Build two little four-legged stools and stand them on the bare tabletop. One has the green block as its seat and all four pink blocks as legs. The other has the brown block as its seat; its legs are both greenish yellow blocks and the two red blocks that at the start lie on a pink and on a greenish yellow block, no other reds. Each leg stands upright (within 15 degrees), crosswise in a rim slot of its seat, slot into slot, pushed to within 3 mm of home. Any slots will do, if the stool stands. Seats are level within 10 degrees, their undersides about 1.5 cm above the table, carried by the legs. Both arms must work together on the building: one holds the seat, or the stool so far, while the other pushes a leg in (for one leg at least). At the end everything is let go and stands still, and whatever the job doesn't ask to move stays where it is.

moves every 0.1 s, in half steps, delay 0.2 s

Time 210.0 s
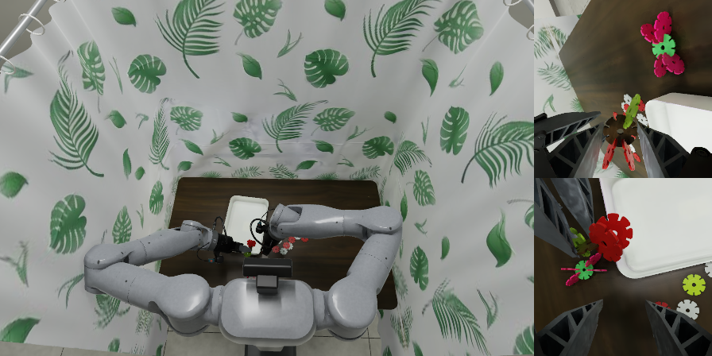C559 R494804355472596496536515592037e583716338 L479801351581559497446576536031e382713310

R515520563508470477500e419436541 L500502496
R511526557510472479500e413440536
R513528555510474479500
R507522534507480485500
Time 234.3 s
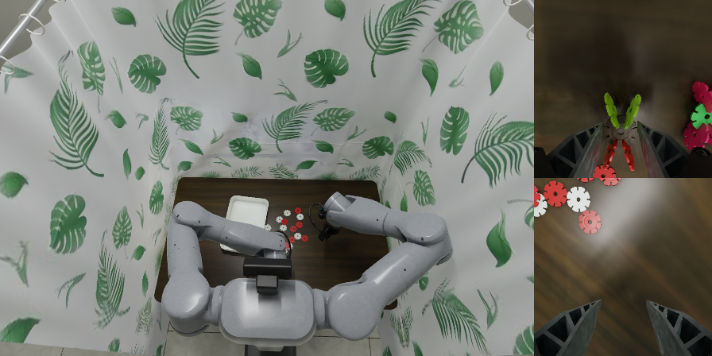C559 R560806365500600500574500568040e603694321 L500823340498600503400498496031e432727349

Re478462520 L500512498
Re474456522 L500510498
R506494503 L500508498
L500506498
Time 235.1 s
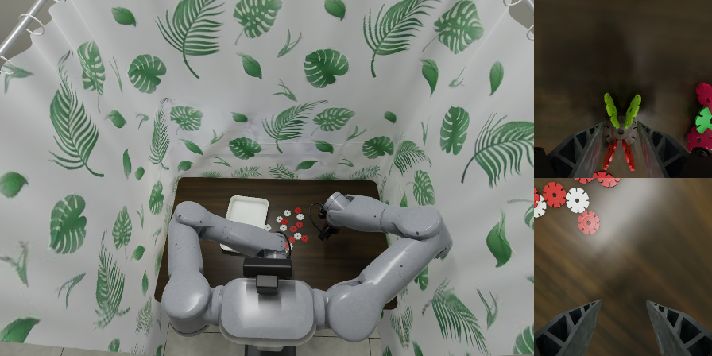C559 R560806366500600500574500568040e600689323 L499825340497600503400497495031e433727349

hold
hold
hold
hold
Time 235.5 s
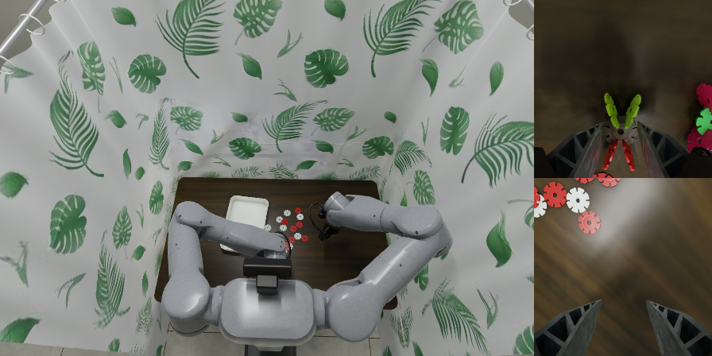C559 R560806366500600500574500567040e599688323 L499825339497600503400497496031e433727349

L500500500500500500514
L500500500500500500509
hold
hold
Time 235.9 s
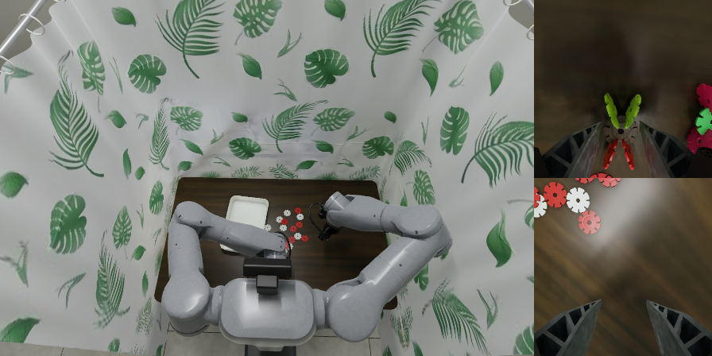C559 R560806366500600500574500567040e599688323 L499825339497600503400498496038e433727349

hold
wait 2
L500488500
L500476500
L500458502
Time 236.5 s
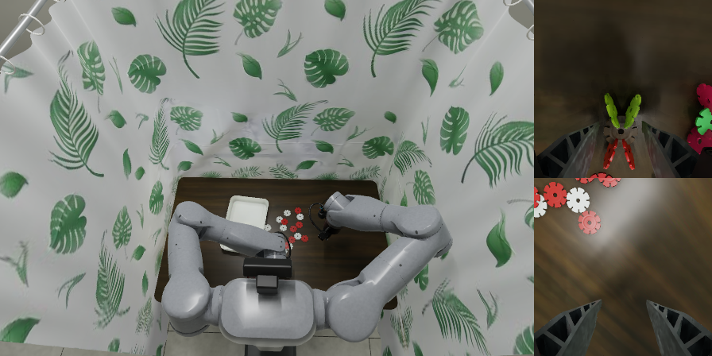C559 R560806366500600500574500567040e599688323 L499825339497600503400497496040e432727349

L498448500
L484434501500498498521
L466424503500498498521
L458420506500498500511e454430500
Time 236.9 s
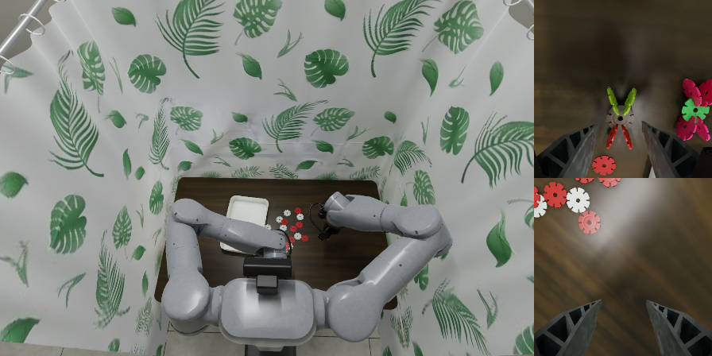C559 R560806366500600500574500567040e599688323 L499816339498600503400498497044e430722350

L458420504e456424498
L459420508
L456420506
L476452504
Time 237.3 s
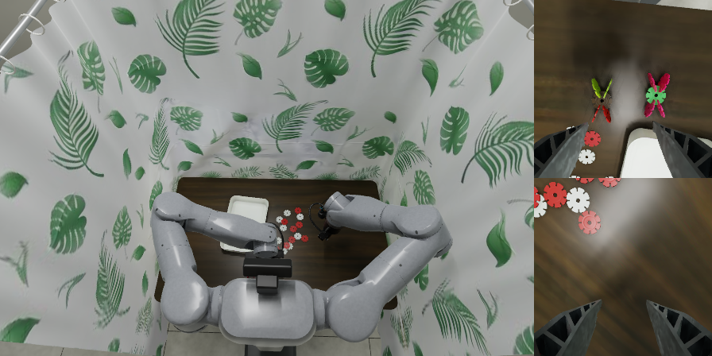C559 R560806366500600500574500567040e599688323 L491801339498600502400498496060e421711349

L494484505e492478497
L498498498e502486502
hold
hold
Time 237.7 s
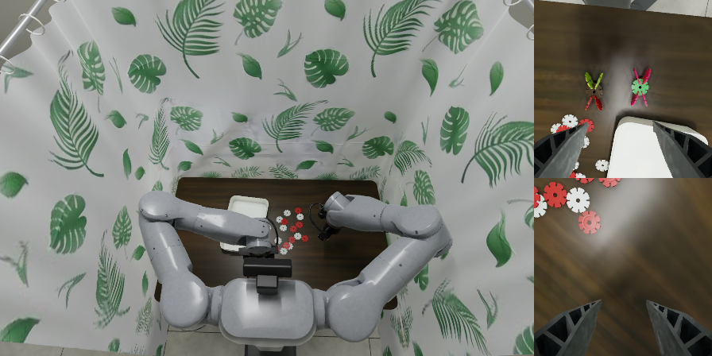C559 R560806366500600500574500567040e599688323 L487793340498600503400498496060e416704347

hold
hold
hold
hold
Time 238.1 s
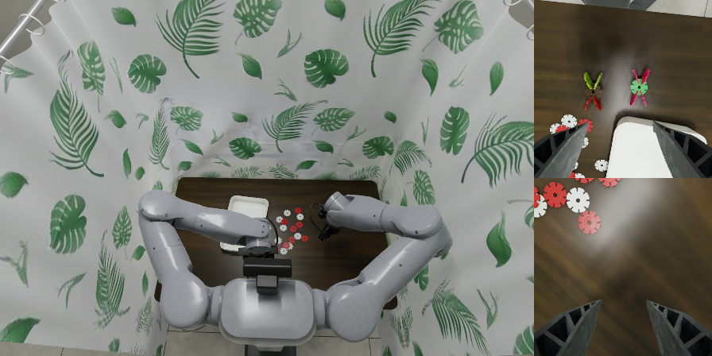C559 R560806366500600500574500567040e599688323 L487793340498600503400498496060e416704347

hold
hold
hold
hold
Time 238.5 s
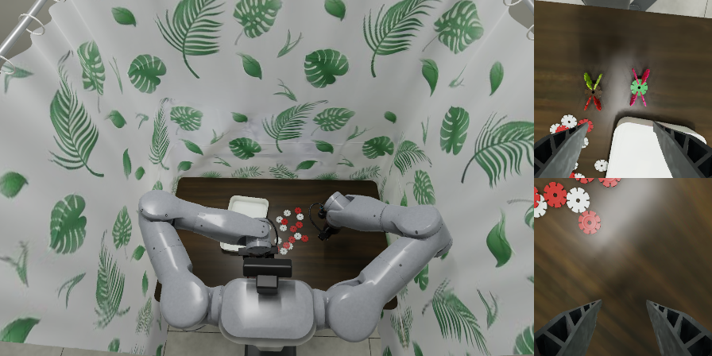C559 R560806366500600500574500567040e599688323 L487793340498600503400498496060e416704347

hold
hold
hold
hold
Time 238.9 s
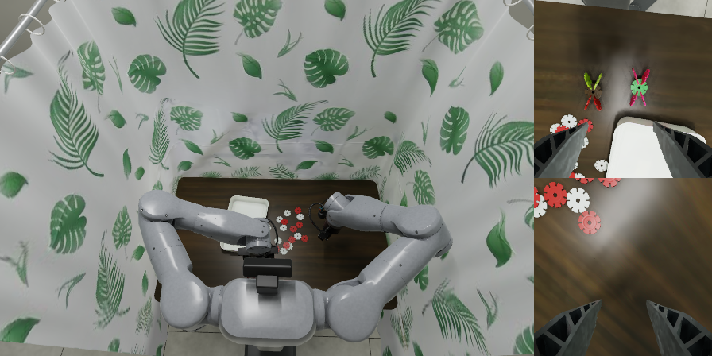C559 R560806366500600500574500567040e599688323 L487793340498600503400498496060e416704347

hold
hold
hold
hold
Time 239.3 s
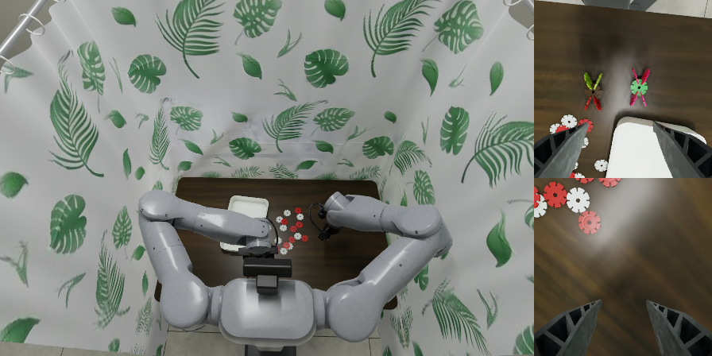C559 R560806366500600500574500567040e599688323 L487793340498600503400498496060e416704347

done
